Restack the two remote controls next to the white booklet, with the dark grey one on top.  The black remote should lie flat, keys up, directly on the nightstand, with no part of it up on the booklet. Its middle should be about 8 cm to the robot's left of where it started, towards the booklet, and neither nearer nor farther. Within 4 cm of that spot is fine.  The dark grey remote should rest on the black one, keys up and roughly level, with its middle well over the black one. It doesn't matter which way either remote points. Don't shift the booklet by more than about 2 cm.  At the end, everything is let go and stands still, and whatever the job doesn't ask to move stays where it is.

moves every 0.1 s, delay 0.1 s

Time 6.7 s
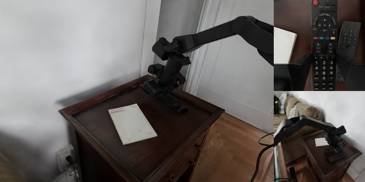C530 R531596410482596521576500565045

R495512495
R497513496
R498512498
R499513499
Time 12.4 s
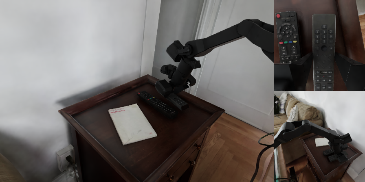C530 R545599421482595526582500557043

R497488499
R498491499
R499495500
hold
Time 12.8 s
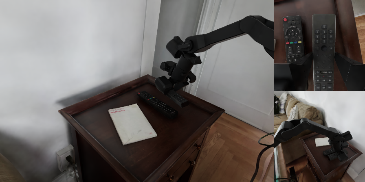C530 R544596420481595526582501557043

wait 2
R495498497500499500490
R491496495
R487495493500498500490
R488496494
R488498493500497500490
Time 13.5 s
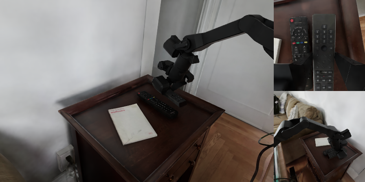C530 R540595418481595525581501558043

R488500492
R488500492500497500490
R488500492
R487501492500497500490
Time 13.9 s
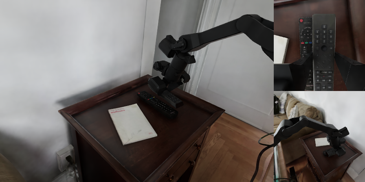C530 R535594415480595525579501561035

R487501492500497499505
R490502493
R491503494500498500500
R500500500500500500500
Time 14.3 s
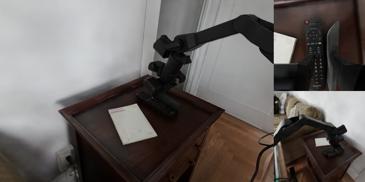C530 R531594412479595524577500564031

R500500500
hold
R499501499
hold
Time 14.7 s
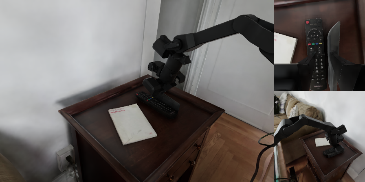C530 R530594412479595525577501563031

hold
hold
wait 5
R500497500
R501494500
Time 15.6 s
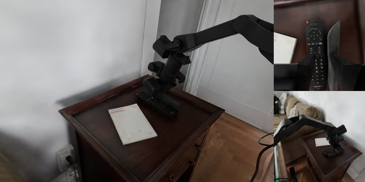C530 R530594412479595525578500563031

R504495501500500500516
R506497503500500500516
R506499503500500500508
R505500502
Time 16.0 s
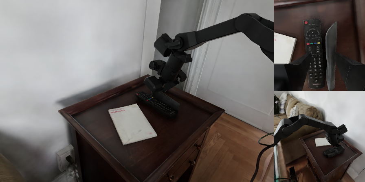C530 R532593413480595525578500563049

R504500501
R505499501
R505499502
R505499502
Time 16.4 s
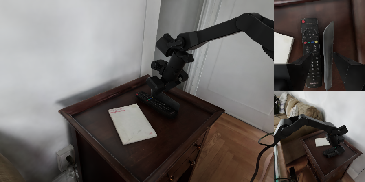C530 R534593414480595525578500563047

R504499502
R504500502500501500500
R504499502
R505499501
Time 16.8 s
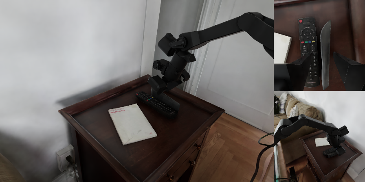C530 R535592415480595525578500563047

R504499501
R504499502
R502500501
hold
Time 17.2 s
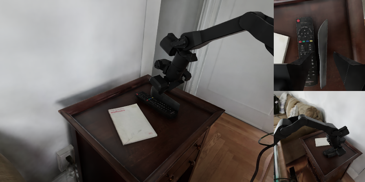C530 R537592415480595525578500562047

hold
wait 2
R499505501
R499511502
R499515502
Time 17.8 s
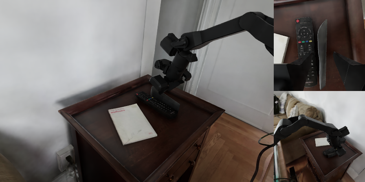C530 R537593416480595525578500562047

R499515501
R499510500500500500495
R499508500500500500495
R500505500500500500464
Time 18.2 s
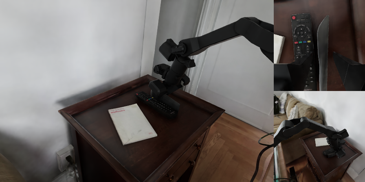C530 R537598416480595525578500562042

R499502500499500500470
R500501500499500500481
R500500500500500500494
R500501499500500500494
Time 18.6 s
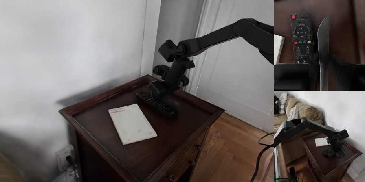C530 R536599416480595525578500562016

R499500499500500500494
R505498504504500495490
R509495508508500491490
R509495507507500491490
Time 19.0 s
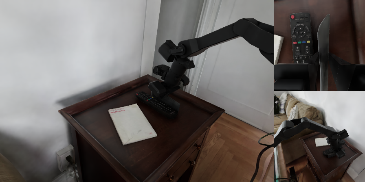C530 R537599417483595527578496562016

R508496508507499492490
R509498509508499492490
R510498509508499492490
R509499509507499492490
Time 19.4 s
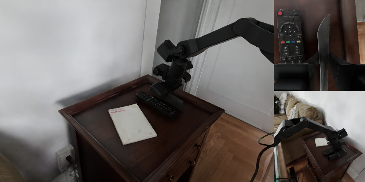C530 R541598420494593537576480562016

R508500508507499492490
R508501507507500492490
R506501505505500494490
R504502504507500492490
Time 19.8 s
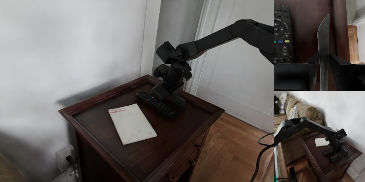C530 R545598423503589545572467561016

R503503503510499489490
R502502502507499492490
R501501501502500497516
R501499502501500500516
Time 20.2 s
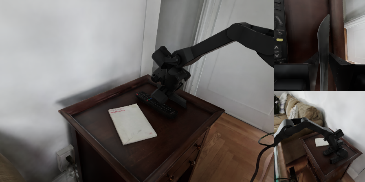C530 R545599424512584554567454558017

R500499500501500500514
hold
hold
hold
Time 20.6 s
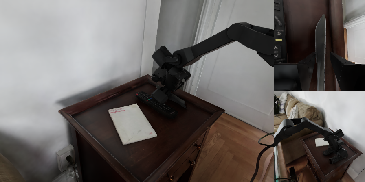C530 R546599424511583554567454558032

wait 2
R498500498499500501506
R496500497498500502506
R495500496497500503505
R496499497498500503500
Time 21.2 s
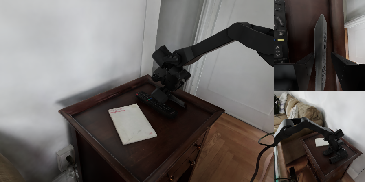C530 R545599423510584553568455558037

R496500497
R498499498494500507510
R498498497488500513510
R500495498486500517515
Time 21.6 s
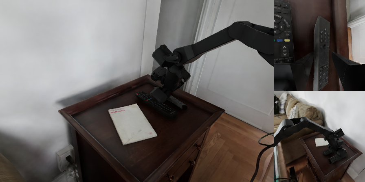C530 R544599422505588547571464561045

R500494497486500516509
R500494496486500516515
R499493496486500516508
R499496497492500510506
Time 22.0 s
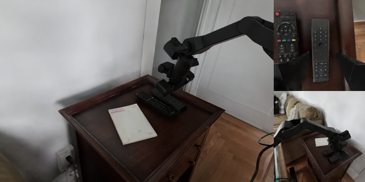C530 R544597421485595529576493564062

R499498499497500503500
hold
hold
hold
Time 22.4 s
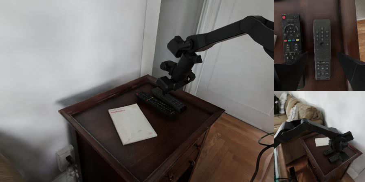C530 R544596421480595524577500564065

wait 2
R500506501500499500500
R498513502
R498515502500498500500
R497515502
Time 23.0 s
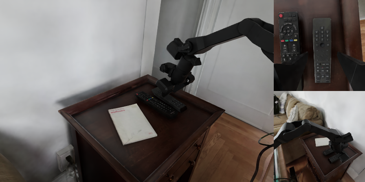C530 R544599421480595524576500565065

R497513502500498500500
R498511502
R498507502
R499506502
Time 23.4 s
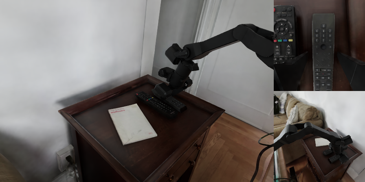C530 R543604422479595523575500566065

R499503501501500501466
R500501500500500501466
R500500499500500500480
R500499500500500500489
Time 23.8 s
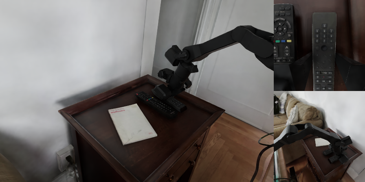C530 R543605422478595523575501566043

R500499501500500500489
R500499501500500500489
R499493500
R499487500
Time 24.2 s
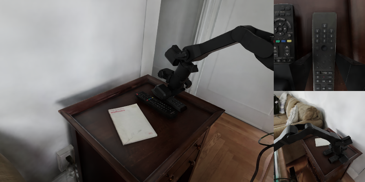C530 R543605422478595523575501566043

R499485500
R499484501
R500490499
R499490499
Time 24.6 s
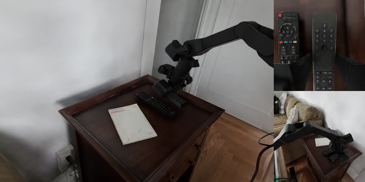C530 R542600422478595523575501567043

R498489499
R498493498
R500497500
hold
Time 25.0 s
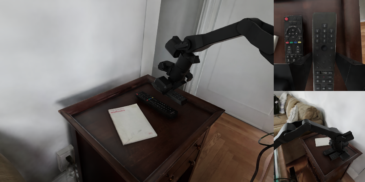C530 R541596421478595523574501567043

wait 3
R496498497
R490497492
R488496490500499500490
R490496491
R490498492
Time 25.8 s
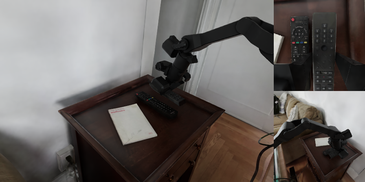C530 R538595419478595523574501567043

R490500492500499500490
R489501491
R488500491
R488500491500499500490
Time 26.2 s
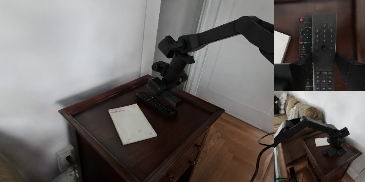C530 R534595415478595523573501568043

R488500491
R490500492
R491503492500499500490
R492505493
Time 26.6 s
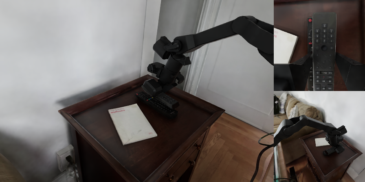C530 R530595412478595522572501569043

R492506493
R495504496
R498506498
R499507499
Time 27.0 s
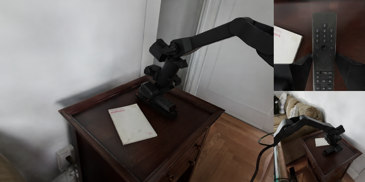C530 R527597409477595522572501570043

R500506499
R500506499
R500505500
R501503500500500500521
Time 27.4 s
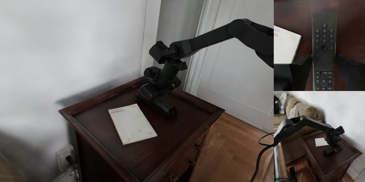C530 R527599409477595523572501569043

R500503500500500499521
R500502500499500499517
hold
hold
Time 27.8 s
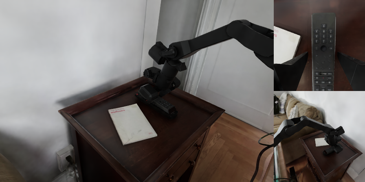C530 R527599410478595523572500569065

hold
hold
hold
R500494500500500500521
R500488500500500500521
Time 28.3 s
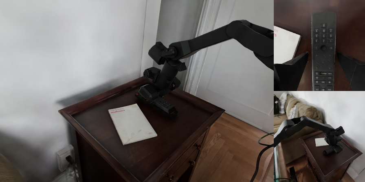C530 R527599409478595522572500569069

R500485500501500500512
R499484500
R500487500
R500492500
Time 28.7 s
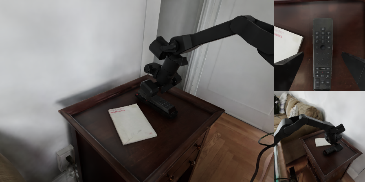C530 R527594409478595523572500569086

R500496501
hold
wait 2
R501493498500500501500
R507477493501500502500
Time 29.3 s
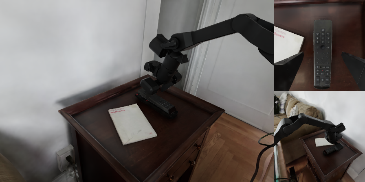C530 R527592409478595523572500569086

R513460487503500503500
R516452482505500504500
R517457480504500504500
R513473485503500503500
